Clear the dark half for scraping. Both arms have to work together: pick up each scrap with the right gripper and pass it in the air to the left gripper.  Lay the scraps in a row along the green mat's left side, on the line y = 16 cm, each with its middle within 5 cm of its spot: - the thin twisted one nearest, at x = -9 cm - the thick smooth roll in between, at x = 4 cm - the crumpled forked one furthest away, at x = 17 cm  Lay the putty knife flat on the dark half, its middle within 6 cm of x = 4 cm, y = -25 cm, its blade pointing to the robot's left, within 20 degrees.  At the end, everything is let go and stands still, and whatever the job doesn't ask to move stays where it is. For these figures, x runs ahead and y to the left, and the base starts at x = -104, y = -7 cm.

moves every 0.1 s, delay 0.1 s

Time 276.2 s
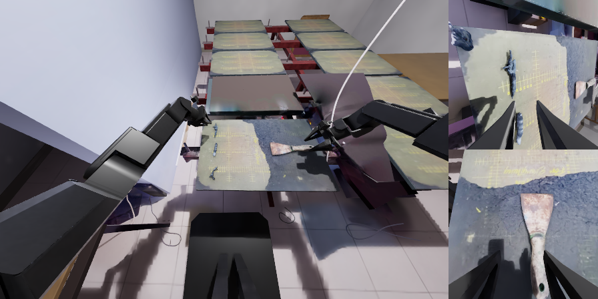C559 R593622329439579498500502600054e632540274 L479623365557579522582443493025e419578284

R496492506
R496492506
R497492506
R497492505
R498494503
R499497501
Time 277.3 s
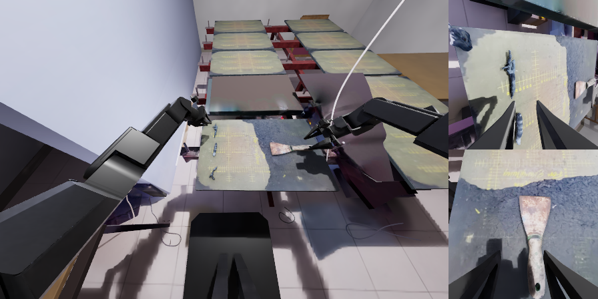C559 R591620330439579498498501600054e632539274 L479623365557579522582443493025e419578284

hold
hold
hold
hold
hold
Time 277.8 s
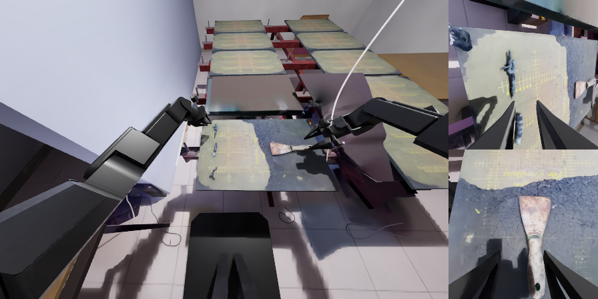C559 R591620330439579498498501600054e632539274 L479623365557579522582443493025e419578284

hold
hold
hold
hold
hold
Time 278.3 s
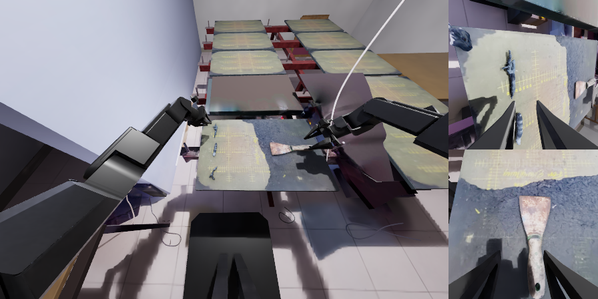C559 R591620330439579499498501600054e632539274 L479623365557579522582443493025e419578284

done
